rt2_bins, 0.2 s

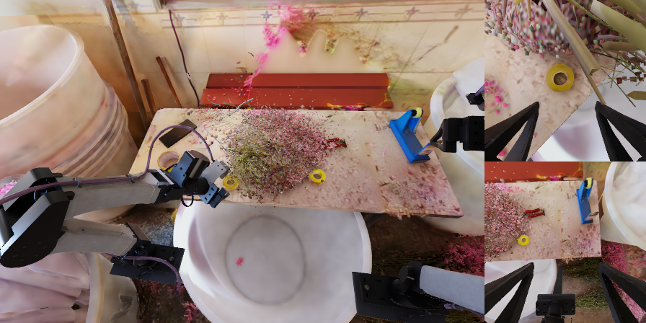R 282 -408 315, 48 -1 -88, 0 -100 1, 90. L 242 174 61, 43 -39 -81, -66 -75 1, 80. Camera -82 -2 725, 54 14 -83, 14 -99 -7

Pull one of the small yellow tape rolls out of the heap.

0 128 128 128 128 128 128 0 131 132 124 129 130 131 20
